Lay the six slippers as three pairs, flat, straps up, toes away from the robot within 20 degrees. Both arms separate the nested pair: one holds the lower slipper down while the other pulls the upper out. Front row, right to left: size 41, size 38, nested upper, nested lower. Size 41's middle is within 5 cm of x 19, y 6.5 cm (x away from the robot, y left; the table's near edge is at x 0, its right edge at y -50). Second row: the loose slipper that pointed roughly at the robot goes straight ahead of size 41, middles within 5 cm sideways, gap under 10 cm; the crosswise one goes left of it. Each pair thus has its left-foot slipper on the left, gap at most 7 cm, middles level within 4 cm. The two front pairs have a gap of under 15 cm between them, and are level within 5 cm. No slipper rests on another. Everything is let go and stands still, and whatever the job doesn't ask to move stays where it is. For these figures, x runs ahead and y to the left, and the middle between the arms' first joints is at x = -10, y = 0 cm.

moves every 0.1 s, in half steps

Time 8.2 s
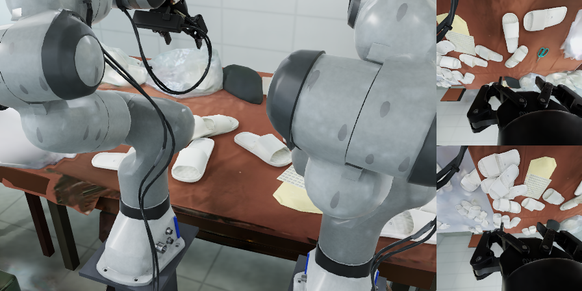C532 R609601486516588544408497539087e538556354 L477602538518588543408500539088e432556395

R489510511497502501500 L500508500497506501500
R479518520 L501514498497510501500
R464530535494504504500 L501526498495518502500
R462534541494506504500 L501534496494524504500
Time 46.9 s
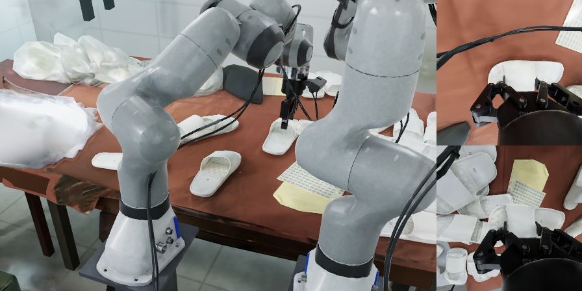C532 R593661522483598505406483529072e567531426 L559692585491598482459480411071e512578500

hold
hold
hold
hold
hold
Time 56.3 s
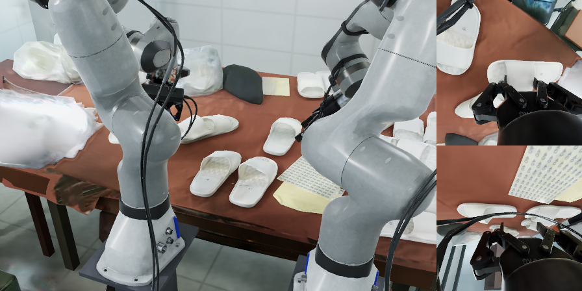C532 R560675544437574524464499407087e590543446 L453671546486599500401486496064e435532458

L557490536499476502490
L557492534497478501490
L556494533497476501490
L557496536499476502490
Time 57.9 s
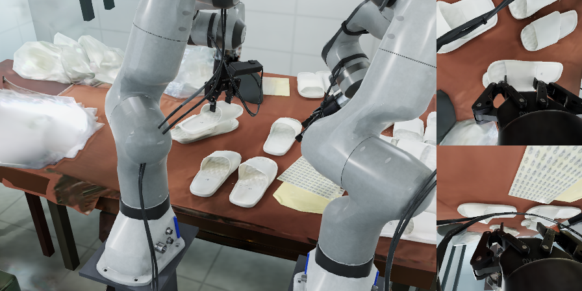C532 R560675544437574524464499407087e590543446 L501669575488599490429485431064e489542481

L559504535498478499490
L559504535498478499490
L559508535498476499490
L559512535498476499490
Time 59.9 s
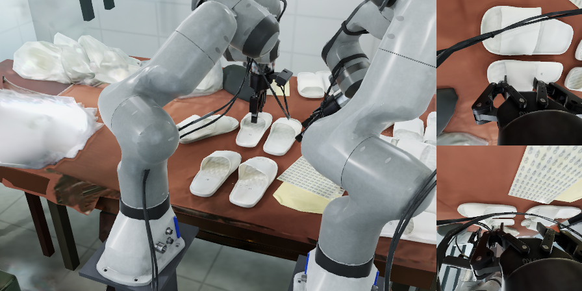C532 R560675543437574524464499407087e590543446 L533690594494599486466485407064e509571499

L502516501
L502514501
L504508501
L504504500
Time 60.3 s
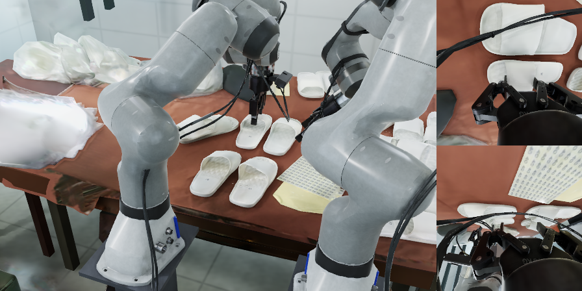C532 R560675543437574524464499407087e590543446 L533692594494599486466485407064e509572499

L503504499
L503504499
L503504499
L503504499
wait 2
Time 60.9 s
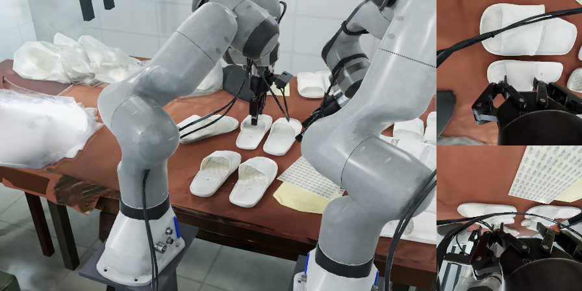C532 R560675543437574524464499407087e590543446 L533692594495599486466485407064e509572500

hold
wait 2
R490500509500500500460 L500500500500500500524
R478500517500500500460 L500500500500500500524
R463502533500500500460 L500498500500500500524
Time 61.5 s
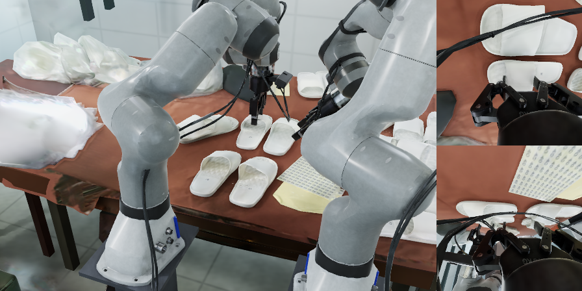C532 R557674545437574524464499407071e590544447 L533692594495599486466485407075e509572500

R456504540501502498460 L500496500500500500517
R455506542501502498460 L500482500499500502508
R456504540500500500460 L498470499
R456504540500500500460 L493448497
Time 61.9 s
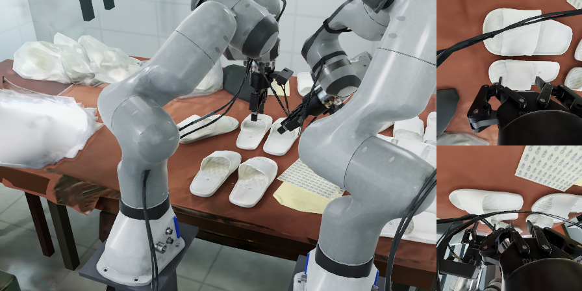C532 R547674553437574524464500407035e589547452 L533688594495599486466485407088e508570499

R457504543500500500460 L485438494502502501500
R456506540498500499470 L467444487505510498500
R457504543498500499478 L449456482508516497500
R459506542501500498487 L437474479510518496500
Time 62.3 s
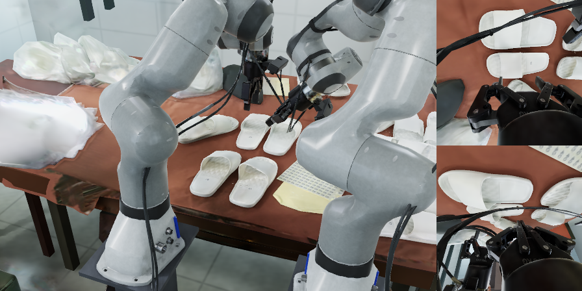C532 R537674562437574524464500407002e587550458 L526677593496599490458489410088e503560494

R456506540 L437480479512518496500
R456506540 L437488479512518496500
R457504543 L437492479510520496500
R458506541 L437494481510520496500
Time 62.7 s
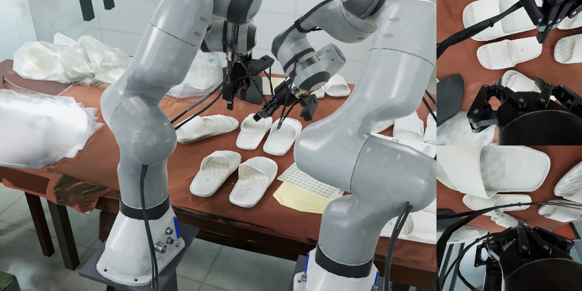C532 R527674569437574524464500407000e584554464 L513674589499600498445498417088e495550488

R456506540 L437494481511520494500
R455506542 L437498479509520493500
R457506543 L435500478509518493500
R458508541 L437500481510520491500
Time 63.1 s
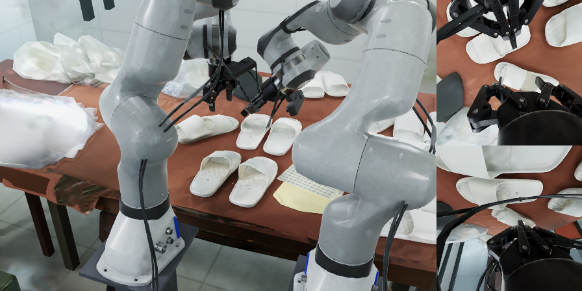C532 R519674576437574524464500407000e581558469 L501673586503600505435506424088e487543485

R458508541 L439502480510520491500
R455506542 L439502480508520490500
R455506542 L441502481508520490500
R456508540 L444500479506518490500
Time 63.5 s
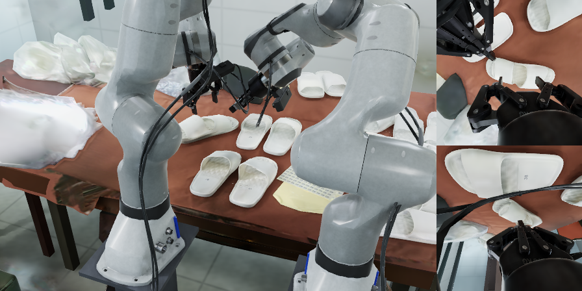C532 R509674584437574524464500407000e575563475 L488673583511599510425515436088e477539483

R461508538 L447500481506518491500
R474508526 L468500487505512493500
R481508520 L476502490504508495500
R484508517 L478504489504510495500
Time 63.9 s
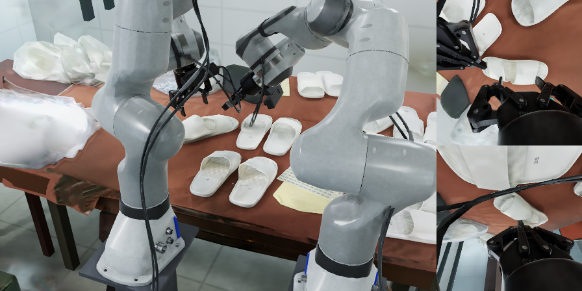C532 R502675590437574524464500407000e571568478 L479674580517598512419521445088e471536482

R481508520 L474500490504508495500
R483508517 L480498492502506494500
R488506513 L486500492501506496500
R492506510 L488502493501506498500
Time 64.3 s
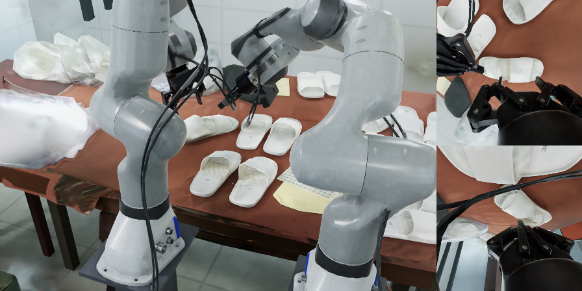C532 R499675593437574524464500407000e569570480 L474673579521597513417524449088e468536481

R492508510 L488502493501504498500
R490510509 L490500494501504496500
R490510509 L488500493501506496500
R493508508 L492500493
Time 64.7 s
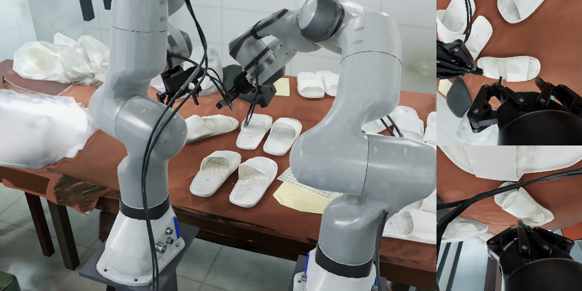C532 R498676594437574524464500407000e568572481 L472673578522597513416526452088e467535481

R498506506 L498500495
R499506502 L501502496
R500506500 L501502496
R500506500 L501502496
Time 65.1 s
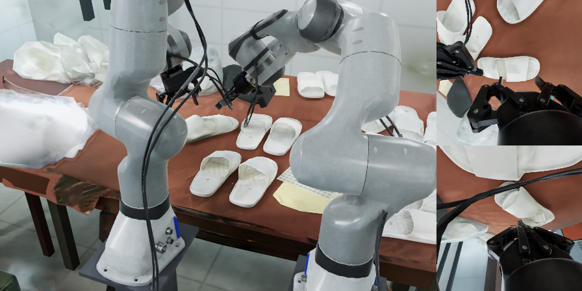C532 R497676595437574524464500407000e567572481 L471673578523596513416526453088e466535481

R499504502
hold
hold
hold
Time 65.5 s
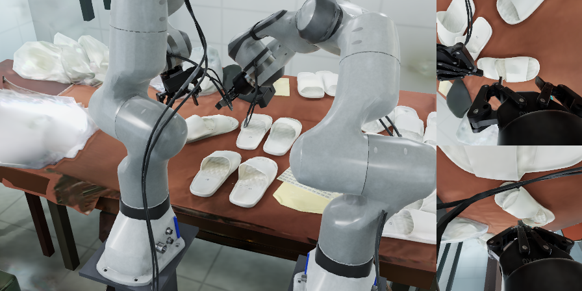C532 R497677595438574524464500407000e567573481 L471673578523596513416526453088e467536482

hold
R500510500 L504514501
R501522498 L507530503500502500500
R503530499 L508544507
R502526501 L509540510
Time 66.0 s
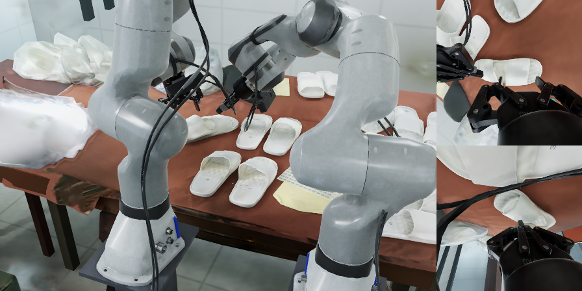C532 R498681594438575524464500407000e567575482 L473680578523597513415526453088e470538485

R500518500 L507530509
R498510499 L504520506
R498510499 L502516505
R500508500 L504516506
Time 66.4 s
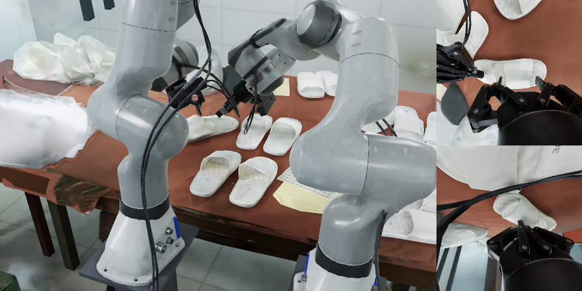C532 R498684594438575524464500407000e567577483 L474684579523596513416526453088e473540489

R499510502 L502518505
R500514500 L502516505
R501512498 L503508503
R500516496 L503508503
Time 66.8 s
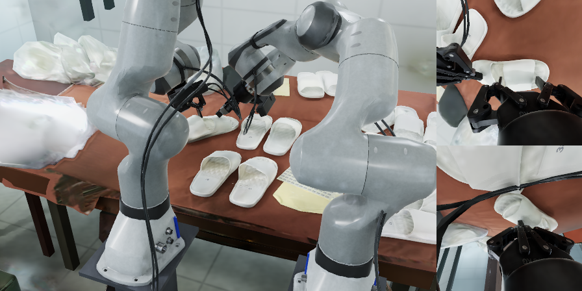C532 R498684595438574524464500407000e567577484 L475686579523596513416526453088e474542491

R500520496 L503512503
R500522496 L500514504
R500520496 L500508504500502500460
R500520494 L500502504500502500460
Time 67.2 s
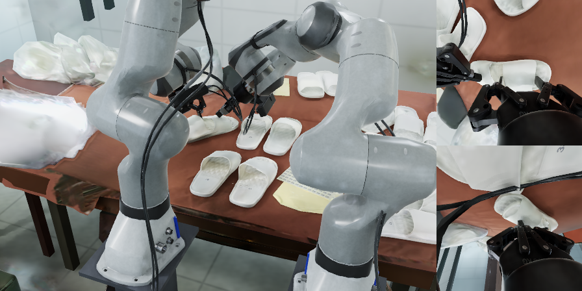C532 R498685595437574524464500407000e568578484 L475688579523597513415526454085e475543492

R500520494 L499500502500500500460
R500520494 L500502500500500500460
R500520494 L499504497498500499460
R500520494 L501504498498500499460
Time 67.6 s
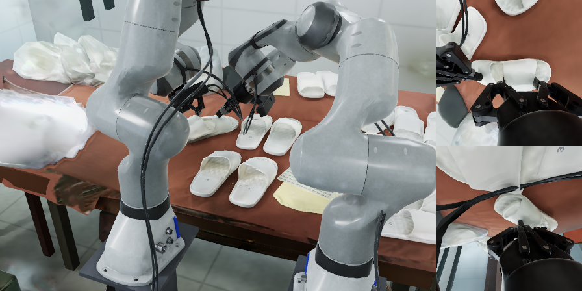C532 R498685595437574524464500407000e568578484 L475688580523596513415527454070e475543492

R502520494 L501504498498500499460
R502520494 L501504498
R500520494
R500520494
R502524494
R502526494
R500526494 L494504493
R500526494 L487504488
R500526494 L479504483
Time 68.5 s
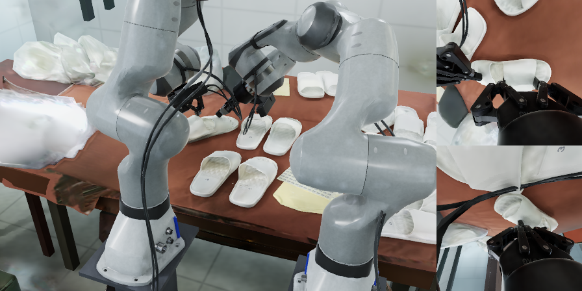C532 R498685595437574524464500407000e568578484 L475688580524596513415527454070e475543492

R502526494 L472504478
R502526494 L463504470
R503526493 L457502463
R503526493 L447500459
